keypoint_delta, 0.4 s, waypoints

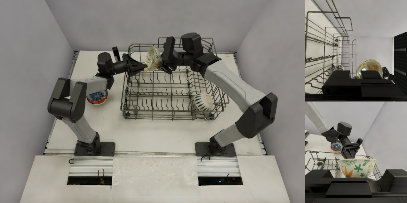R 41 589 534, -82 42 38, 22 -39 90, 52. L -35 619 536, 93 0 36, -1 -100 2, 3. Camera 858, 0 87 49, 100 0 0

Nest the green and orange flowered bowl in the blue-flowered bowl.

R500499500497508486503496514 L500498500500504500500496500
